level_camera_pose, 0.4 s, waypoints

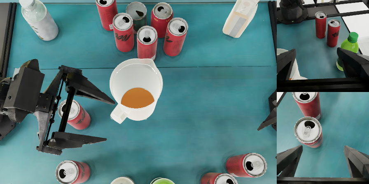R 287 616 65, -55 78 -29, -47 0 88, 64. L -66 492 92, 94 30 -17, -18 -1 -98, 64. Camera 807, -1 96 28, 100 1 0
R572654266445578471453500588064 L483623273594530483482499402064

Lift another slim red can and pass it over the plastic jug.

R574657260453582467443500582065 L487633273597520484484499401065
